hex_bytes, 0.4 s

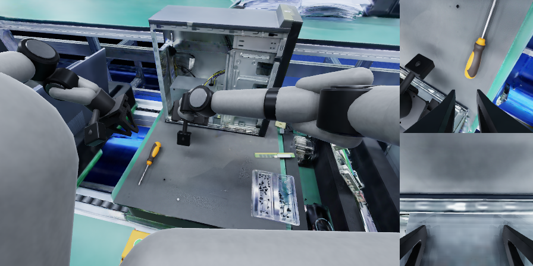R -20 459 549, 15 77 62, -97 1 22, 80. L -189 381 396, 48 88 4, -88 48 -3, 22. Base. Camera 507, 0 70 71, 100 0 0

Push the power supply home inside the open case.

7187FF8B97FC7F88071AF90E82580C66584F8DAC24800800800
